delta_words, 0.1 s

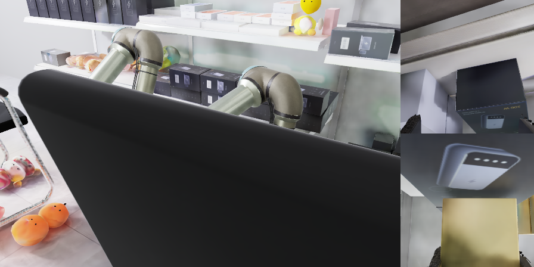R 345 726 1318, 54 28 79, -83 0 56, 58. L -182 729 1444, 60 67 43, -58 0 81, 84. Camera 1012, 0 45 89, 100 0 0

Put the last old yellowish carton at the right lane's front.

R left 1 up 5 near 2 tipaway 0 close 1 L right 0 tipaway 0 open 1
